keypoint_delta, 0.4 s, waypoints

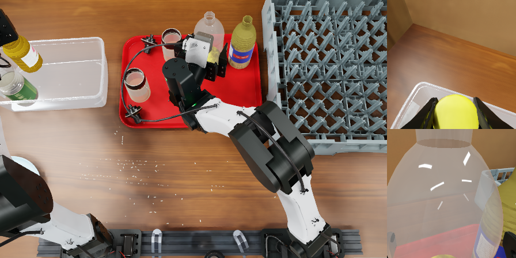R 28 742 479, 37 13 92, 93 -6 -37, 90. L -457 611 453, -33 58 75, 91 -1 41, 31. Camera 889, -2 95 31, 100 2 0

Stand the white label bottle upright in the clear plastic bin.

R497490511501492499493500504 L502589498475508482531508508
